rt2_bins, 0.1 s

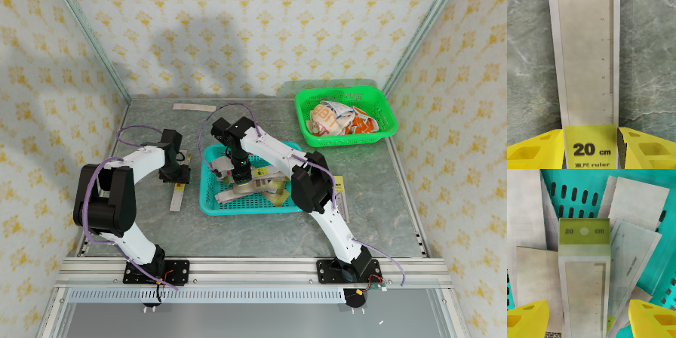R 321 50 66, -1 7 -100, 96 27 1, 56. L 320 272 20, 15 2 -99, -5 -100 -2, 34. Camera -112 3 855, 50 -1 -87, 0 -100 0

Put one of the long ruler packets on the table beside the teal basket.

0 128 128 128 128 128 128 105 128 128 128 128 128 128 176
